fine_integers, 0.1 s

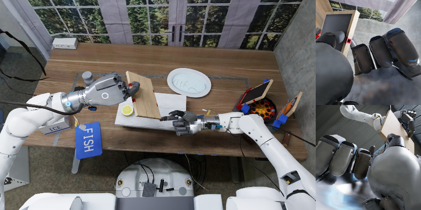R 344 -50 293, -29 69 66, 12 -66 74, 36, tips -57 -137 237, -57 -185 236, -25 -143 134, -4 -144 128, 9 -151 122. L 413 72 409, 82 -42 -38, 0 -67 74, 8, tips -75 150 218, -74 165 219, -40 140 131, -21 144 128, -4 149 121. Camera -2 -2 986, 50 -2 -86, -1 -100 1
34414,-5038,29299,3208,-11652,-26553,3562,-5706,-13745,23686,-5716,-18465,23648,-2546,-14342,13435,-363,-14385,12771,949,-15099,12181,41340,7227,40884,20897,4824,10963,783,-7516,15006,21771,-7447,16489,21859,-4016,14007,13122,-2070,14441,12807,-440,14880,12104

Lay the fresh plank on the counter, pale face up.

34425,-5032,29292,3220,-11665,-26539,3637,-5705,-13746,23686,-5717,-18466,23649,-2546,-14342,13435,-363,-14385,12772,949,-15099,12181,40552,6846,40887,20727,4697,11224,0,-7489,15010,21766,-7405,16412,21824,-4016,14007,13123,-2069,14440,12810,-440,14882,12101
